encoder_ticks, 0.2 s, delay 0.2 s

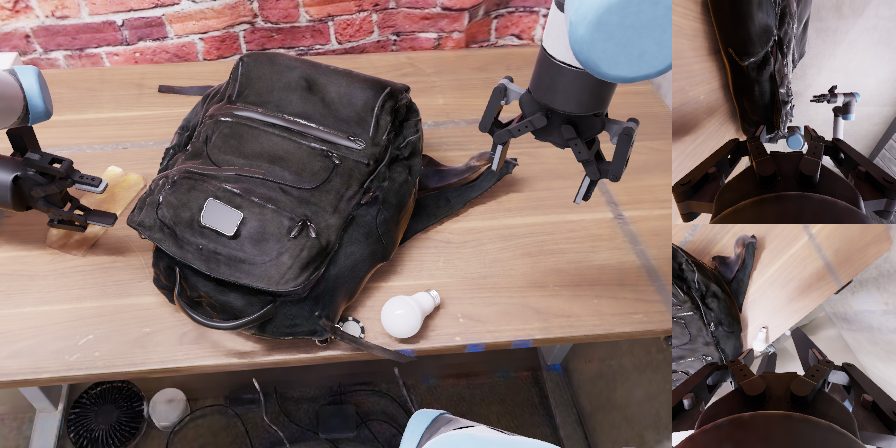R joints -203 -116 117 -89 -91 17, 325 -248 288, -4 1 -100, -65 -76 2, 85. L joints -167 -49 86 -46 -150 82, 491 281 132, -29 -95 -9, -3 -8 100, 61. Camera -103 24 727, 66 -8 -75, -11 -99 1
-266,730,3380,1034,1018,2238,85,147,1490,3026,1520,345,2980,61

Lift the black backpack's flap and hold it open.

-266,730,3380,1034,1018,2238,85,140,1485,3040,1513,338,2977,61
